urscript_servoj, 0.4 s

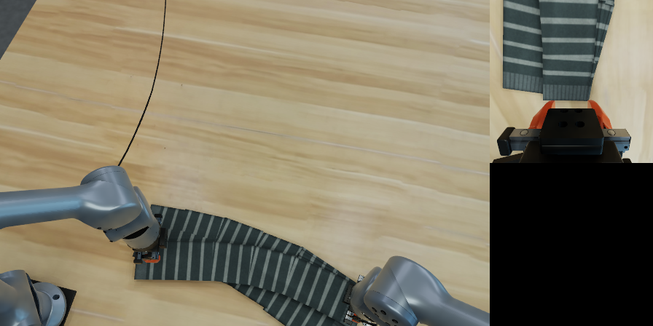R joints 63 99 -58 51 -7 -15, 138 -207 71, 9 -9 -99, 97 -20 11, 44. L joints -50 100 -57 46 1 28, 165 209 54, 0 0 -100, 98 20 0, 45. Camera 28 -7 918, 38 8 -92, 20 -98 0
servoj([1.0989, 1.7218, -1.0041, 0.8922, -0.1303, -0.2640]) # right
rq_move(130) # right
servoj([-0.8714, 1.7420, -0.9870, 0.8102, 0.0120, 0.4849]) # left
rq_move(129) # left

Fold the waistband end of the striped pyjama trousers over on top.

servoj([0.9425, 1.7690, -1.0045, 0.8028, -0.0030, -0.3857]) # right
rq_move(127) # right
rq_move(127) # left
